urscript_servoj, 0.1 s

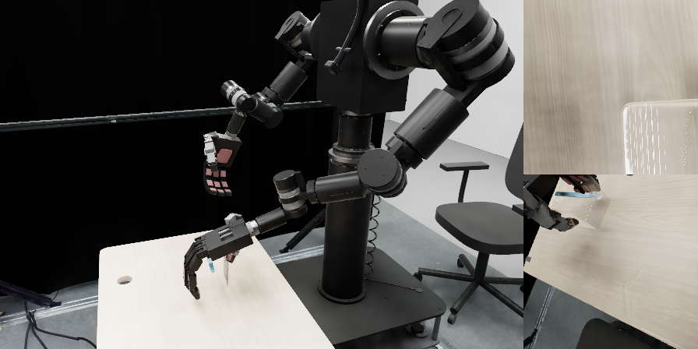R joints 129 -81 -122 -89 1 108 107, 463 -231 258, 87 30 -39, -40 -1 -91, 80, tips -30 90 162, -5 172 196, -10 196 172, -8 216 143. L joints 49 97 148 39 52 -34 86, 541 136 88, 28 -80 -52, -65 -56 52, 96, tips -35 -92 161, 22 -200 200, 14 -222 174, 5 -238 143. Camera 787 1213 804, -31 -89 -34, -94 33 0
servoj([2.2507, -1.4174, -2.1213, -1.5457, 0.0258, 1.8880, 1.8718]) # right
rq_move(81) # right
set_thumb([-0.030, 0.090, 0.162]) # right
set_index([-0.005, 0.172, 0.196]) # right
set_middle([-0.010, 0.196, 0.172]) # right
set_ring([-0.008, 0.216, 0.143]) # right
servoj([0.8622, 1.6910, 2.5761, 0.6882, 0.9090, -0.5874, 1.4999]) # left
rq_move(53) # left
set_thumb([-0.035, -0.092, 0.161]) # left
set_index([0.022, -0.200, 0.200]) # left
set_middle([0.014, -0.222, 0.174]) # left
set_ring([0.005, -0.238, 0.143]) # left

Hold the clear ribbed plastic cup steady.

rq_move(82) # right
set_index([-0.004, 0.173, 0.196]) # right
set_middle([-0.009, 0.197, 0.172]) # right
servoj([0.8610, 1.7034, 2.5512, 0.6431, 0.9704, -0.5520, 1.4689]) # left
rq_move(55) # left
set_thumb([-0.036, -0.092, 0.161]) # left
set_index([0.022, -0.199, 0.200]) # left
set_middle([0.015, -0.222, 0.173]) # left
set_ring([0.006, -0.239, 0.143]) # left
